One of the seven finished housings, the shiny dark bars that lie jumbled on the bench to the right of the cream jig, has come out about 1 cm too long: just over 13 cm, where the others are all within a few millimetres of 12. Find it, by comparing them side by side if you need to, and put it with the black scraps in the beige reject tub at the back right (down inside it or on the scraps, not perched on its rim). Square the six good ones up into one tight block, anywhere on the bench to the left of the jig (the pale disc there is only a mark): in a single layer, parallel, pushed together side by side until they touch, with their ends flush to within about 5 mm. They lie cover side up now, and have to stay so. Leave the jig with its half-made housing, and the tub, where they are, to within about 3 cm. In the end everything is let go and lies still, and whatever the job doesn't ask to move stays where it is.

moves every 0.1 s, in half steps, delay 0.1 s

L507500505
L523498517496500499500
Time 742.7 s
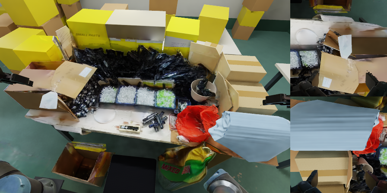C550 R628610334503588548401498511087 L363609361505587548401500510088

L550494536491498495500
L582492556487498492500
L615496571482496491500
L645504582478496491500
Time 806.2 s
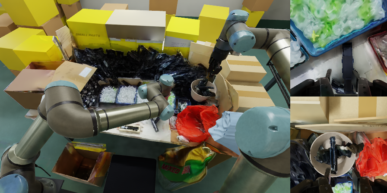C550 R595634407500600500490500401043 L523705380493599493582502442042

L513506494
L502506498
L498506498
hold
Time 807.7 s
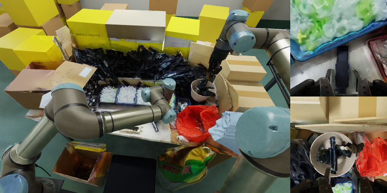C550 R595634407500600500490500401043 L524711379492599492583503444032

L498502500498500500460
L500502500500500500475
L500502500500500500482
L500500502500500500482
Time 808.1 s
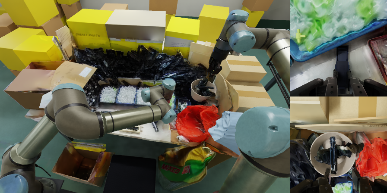C550 R595634407500600500490500401043 L524712379491599492583503444018

L498500500500500500482
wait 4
L498498498
L495496495
L495484495
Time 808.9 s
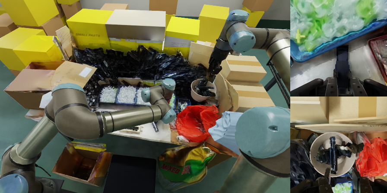C550 R595634407500600500490500401043 L524712379492599492583502444018

L497472496
L502466500
L503466495
L502472489
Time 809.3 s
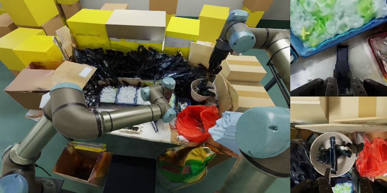C550 R595634407500600500490500401043 L523707378491599492583503444018

L502480489
L501490494
L502494498
L502494498
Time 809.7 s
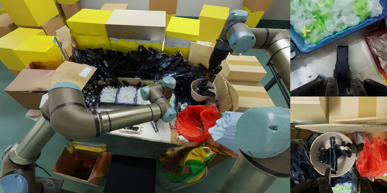C550 R595634407500600500490500401043 L523706377491599492583503444018

L502492500
L502492500
L502494500
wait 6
L496500501
L484498503500506498490
L465496508500514498490
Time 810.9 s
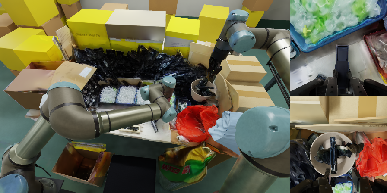C550 R595634407500600500490500401043 L522705377492599492582502443018

L441494511499522496490
L423492514499528496490
L405492513499532494490
L391492513501538494490
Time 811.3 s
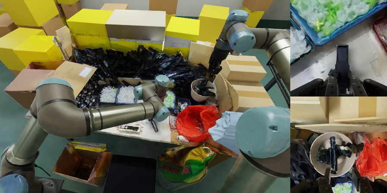C550 R595634407500600500490500401043 L509703379494600493570499429018

L376492508501542494490
L365494503501546494490
L355496495501546494490
L348500488501548494490
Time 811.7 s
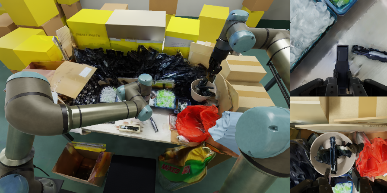C550 R595634407500600500490500401043 L488702380496600494551497414018

L343502481503548493490
L342506475503548495490
L345510466503546495490
L354512461504544497490
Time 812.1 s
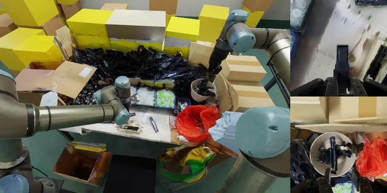C550 R595634407500600500490500401043 L457703374498600497520497402018

L364514459504540497490
L376514459504536497490
L390514461502532498490
L411512466502528498490
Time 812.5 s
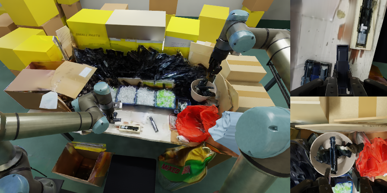C550 R595634407500600500490500401043 L438705367500600499500499400018

L435510474502520500490
L459508482502512500490
L479506493
L492504499
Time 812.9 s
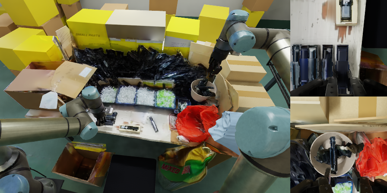C550 R595634407500600500490500401043 L429706364500600500490500401018

L496502501
L498502500
L498502500
L498504500
L498504500
L498502500
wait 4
L498512498
L498524498
L498532498
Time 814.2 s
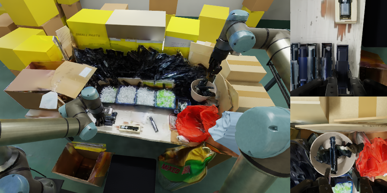C550 R595634407500600500490500401043 L429708364500600500490500401018

L500526502
L501522506
L503514516
L503510522
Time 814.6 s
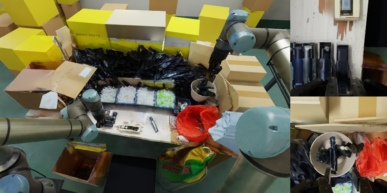C550 R595634407500600500490500401043 L428712364500600500490500401018

L503502522
L503502516
L504500512
L503500508
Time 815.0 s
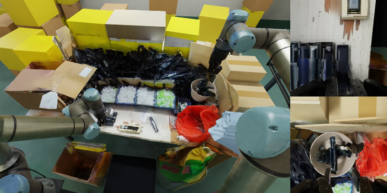C550 R595634407500600500490500401043 L429713368500600500490500401018

L503500504
L500500502500500500514
L502500502500500500506
L502500502500500500506
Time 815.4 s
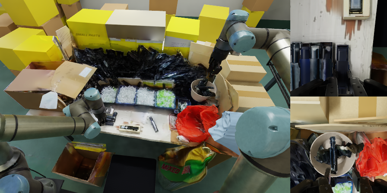C550 R595634407500600500490500401043 L429713368500600500490500401025

hold
hold
hold
hold
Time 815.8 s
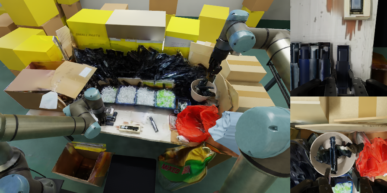C550 R595634407500600500490500401043 L429713368500600500490500401024

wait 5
L500488500
L500476500
L500464500
L500464502
L504466501500500500518
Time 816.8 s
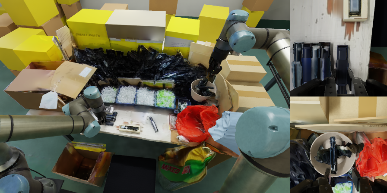C550 R595634407500600500490500401043 L429708368500600500490500401024

L508468501500500500518
L508478499500500500517
L504488499502500498505
hold
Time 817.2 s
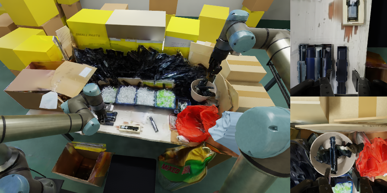C550 R595634407500600500490500401043 L430705368499600499490499401042

hold
hold
hold
L513498504500504500500
L549496512500518500500
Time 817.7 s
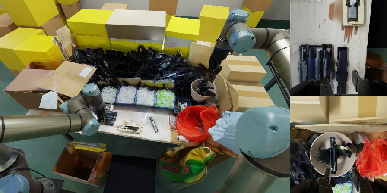C550 R595634407500600500490500401043 L430704368500600500490500401042

L601494526500538502500
L653494530500558502500
L693498528500572502500
L720502517498582502500
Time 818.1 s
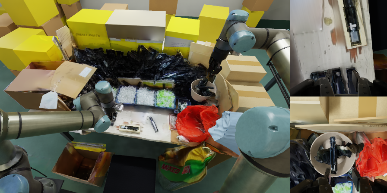C550 R595634407500600500490500401043 L454703373500600500460500408042

L731508503498586502500
L729514486498586502500
L712520470500580502500
L684522462500570502500
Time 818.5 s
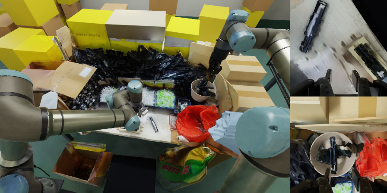C550 R595634407500600500490500401043 L495705372499600500419499441042

L642520465500554502500
L589514474500536500500
L541508487500516500500
L510504496
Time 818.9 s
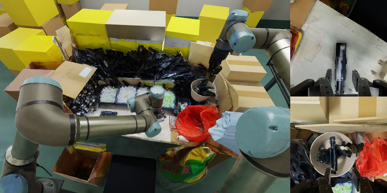C550 R595634407500600500490500401043 L514707367498600501407499464042

L504502499
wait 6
L498510500
L498520500
L498524500
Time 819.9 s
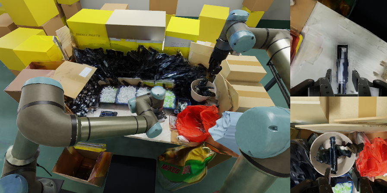C550 R595634407500600500490500401043 L514708367498600501407499464042

L498522500
L498520500
L498514500
L498512500
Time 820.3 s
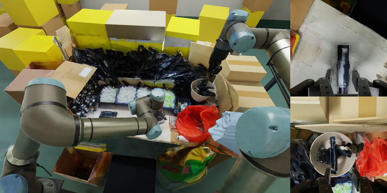C550 R595634407500600500490500401043 L514712367498600501407499464042

L498512500
L498512500500500500460
L498506500500500500460
L498502500500500500460
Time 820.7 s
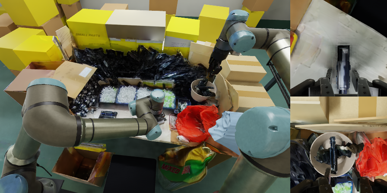C550 R595634407500600500490500401043 L514713367498600501407499464025

L498502500500500500475
L498502500500500500482
L498502500500500500483
L498502500500500500483
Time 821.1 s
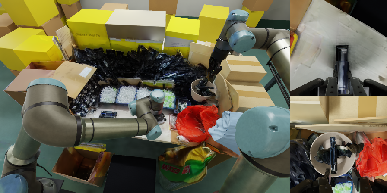C550 R595634407500600500490500401043 L514713367499600501407499464018

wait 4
L496490501
L496478501
L496466501
L500472502
L502476502
L500480502
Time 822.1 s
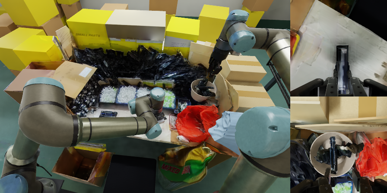C550 R595634407500600500490500401043 L514709366498600501407498464018

L500480502
L500486502
L502492502
L502494502
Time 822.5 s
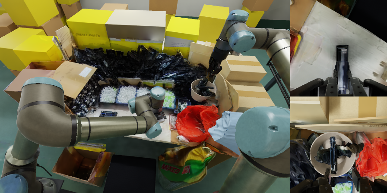C550 R595634407500600500490500401043 L514708366498600501407499464018

L500496502
hold
hold
hold
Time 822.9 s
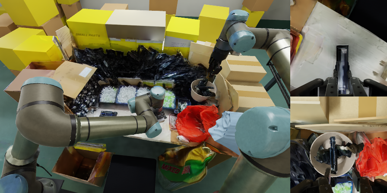C550 R595634407500600500490500401043 L514707367499600501407499464018

hold
L490500502500496500490
L459496509500484500490
L413490514500466500490
L367486517500450500490
L332484515500436500490
